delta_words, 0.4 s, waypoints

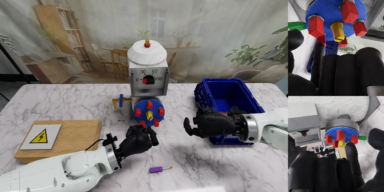R 179 449 293, -27 76 59, 95 32 3, 29, tips -17 -138 197, -6 -169 191, -30 -138 95, -13 -136 83, 2 -128 80. L -1 511 285, 13 60 79, 86 -47 22, 29, tips -34 149 186, -23 175 182, -29 139 86, -18 136 76, 1 130 70. Camera 624, 0 73 68, 100 0 0

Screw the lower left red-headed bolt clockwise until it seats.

R right 5 up 2 near 4 tipaway 1 open 4t500500500i500501500l500500500 L left 3 up 3 away 10 ccw 1 open 3t501501500i500499500l500500500
